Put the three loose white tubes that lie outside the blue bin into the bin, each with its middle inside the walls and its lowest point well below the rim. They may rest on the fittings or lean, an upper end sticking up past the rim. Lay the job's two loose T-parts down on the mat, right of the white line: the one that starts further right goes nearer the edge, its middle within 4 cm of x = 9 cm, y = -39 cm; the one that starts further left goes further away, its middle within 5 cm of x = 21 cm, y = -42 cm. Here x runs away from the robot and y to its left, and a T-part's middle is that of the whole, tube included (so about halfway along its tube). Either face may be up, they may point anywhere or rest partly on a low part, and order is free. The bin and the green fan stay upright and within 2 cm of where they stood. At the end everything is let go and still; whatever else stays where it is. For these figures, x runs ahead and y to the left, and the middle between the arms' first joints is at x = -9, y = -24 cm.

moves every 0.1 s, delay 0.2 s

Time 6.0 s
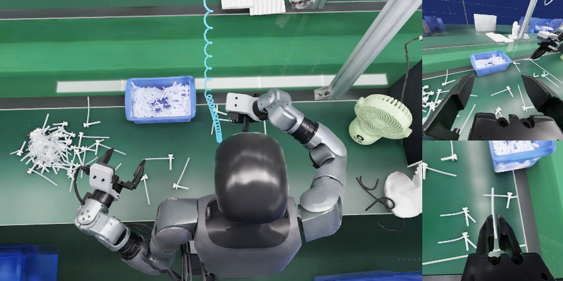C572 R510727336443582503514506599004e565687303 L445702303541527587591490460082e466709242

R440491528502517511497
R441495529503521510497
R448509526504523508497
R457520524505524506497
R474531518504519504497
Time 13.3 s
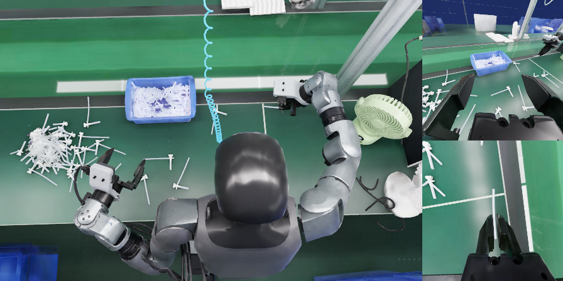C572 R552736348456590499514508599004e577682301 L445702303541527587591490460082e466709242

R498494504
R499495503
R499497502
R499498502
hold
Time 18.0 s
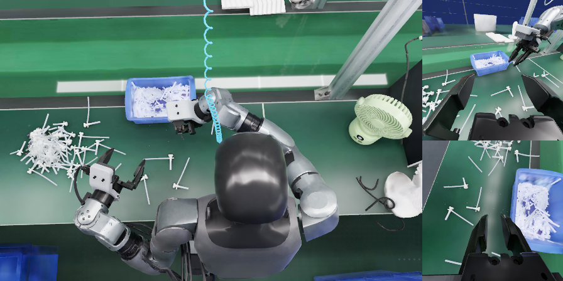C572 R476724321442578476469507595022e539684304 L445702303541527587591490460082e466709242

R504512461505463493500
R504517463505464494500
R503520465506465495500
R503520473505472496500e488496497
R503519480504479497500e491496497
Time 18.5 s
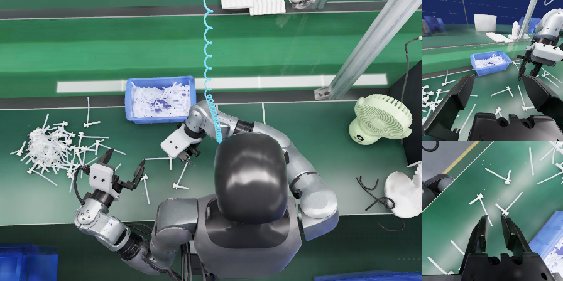C572 R479731302471585456423506564022e536683304 L445702303541527587591490460082e466709242

R502512489500490499500
R500505495498497501500
R498499500
R498498500498502501500
R498498501498503501500
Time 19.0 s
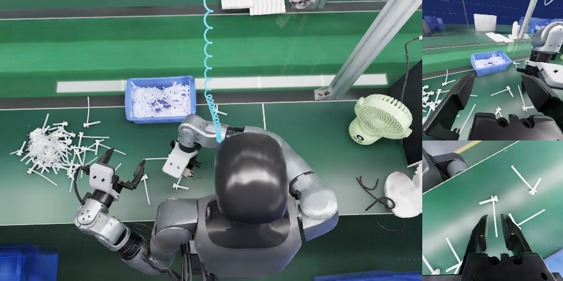C572 R481736297483588456411506546022e533683302 L445702303541527587591490460082e466709242

R498497501498503501500
R497497500498502501500
R498498500
hold
hold
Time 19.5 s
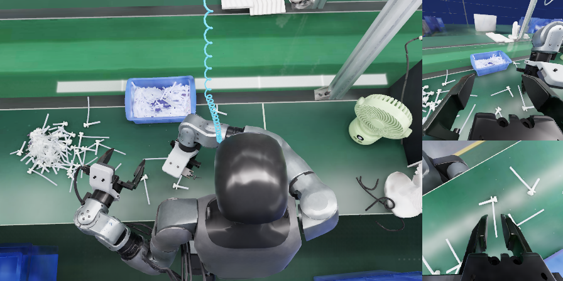C572 R480736298482588455413506549022e533683302 L445702303541527587591490460082e466709242

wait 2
R500509499
R499517498
R500524499
R501526500
R502522502
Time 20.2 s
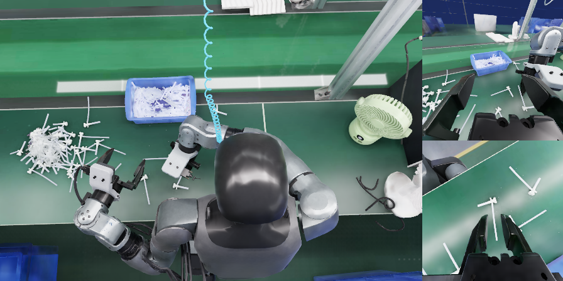C572 R479739296480586454413507549022e532684301 L445702303541527587591490460082e466709242

R503517502
R503512502
R503509501
R502506501501499499479
R502504501501499499479
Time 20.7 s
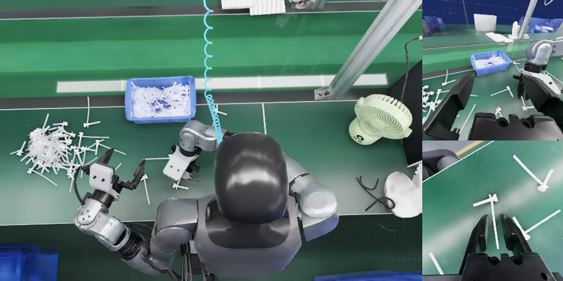C572 R479745296480587454413506550022e530686298 L445702303541527587591490460082e466709242

R502503500501499500492
R502503501
R502503499
R502503501
R502492501
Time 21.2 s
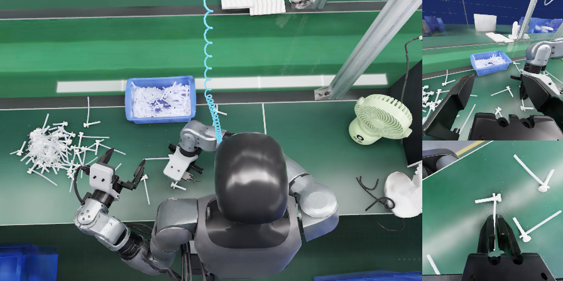C572 R479746296480586454413505549003e530686299 L445702303541527587591490460082e466709242

R502480501
R500467499
R497460497e508479515
R497471495e504483511
R498487494
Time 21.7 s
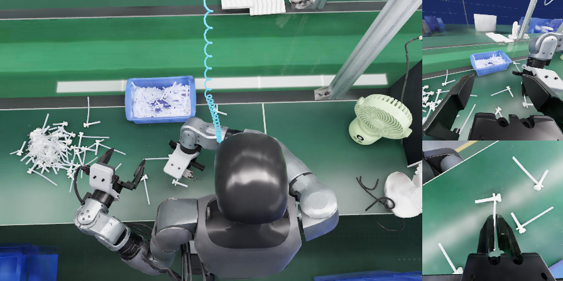C572 R480737298481588457413505549003e533684301 L445702303541527587591490460082e466709242

R498497495
R498497498
R499497499
R499497499
R499498499
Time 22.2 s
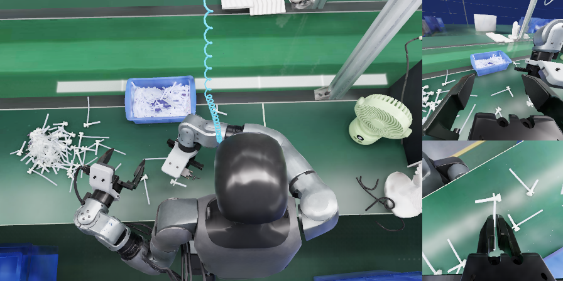C572 R480735297482588455413506548003e534681303 L445702303541527587591490460082e466709242

R499498500
hold
hold
hold
hold
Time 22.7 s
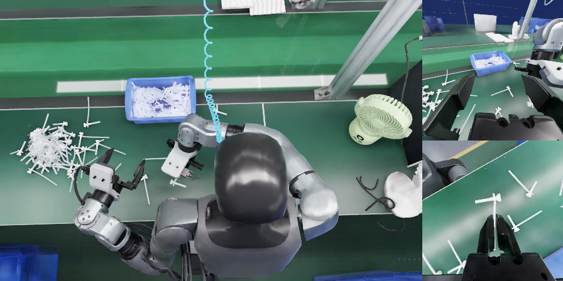C572 R480734296481587455413506548003e535681304 L445702303541527587591490460082e466709242

R512500501500499500499
R525500502500498499499
R546502502500495500499
R560503499500491500499
R570503499500489500499e563493507
R569501497500487501499e559488501
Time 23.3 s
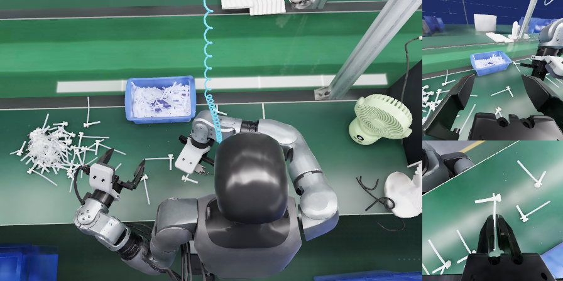C572 R495735300482588455412506548003e548680306 L445702303541527587591490460082e466709242

R569501496498488501499
R568501496498489502499
R569502498498489501499
R570503500499489501499
R568510502500489501499e529489483
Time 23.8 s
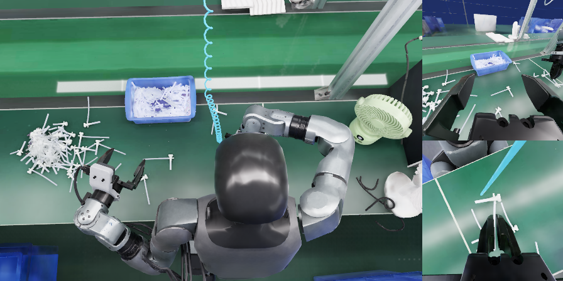C572 R528735302487587453407506537003e573677305 L445702303541527587591490460082e466709242

R566516504501490500499e520492486
R551521502500492500499
R537523501499494499499
R524520500499496499499
R516516500
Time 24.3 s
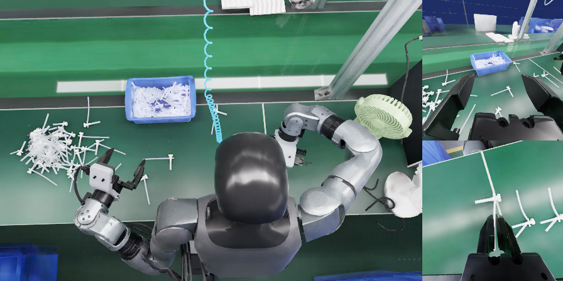C572 R552741304492587452403504525003e583675299 L445702303541527587591490460082e466709242

R511510499500499498521
R507506499500500498521
R505503499500500499514
R504503498
R504502498
